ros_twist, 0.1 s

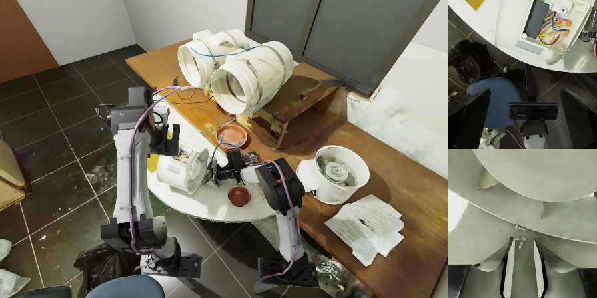R 346 128 -10, -1 91 -40, 100 2 1, 24. L 274 254 281, 46 0 -89, 2 -100 2, 87. Camera -120 34 827, 62 2 -78, 6 -100 2

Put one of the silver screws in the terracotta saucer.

right_twist: {linear: {x: -0.005, y: -0.004, z: -0.028}, angular: {x: -0.07, y: 0.05, z: 0.01}}
right_gripper: {position: 0.022}
left_twist: {linear: {x: 0.000, y: 0.000, z: 0.000}, angular: {x: 0.00, y: 0.00, z: 0.00}}
left_gripper: {position: 0.087}
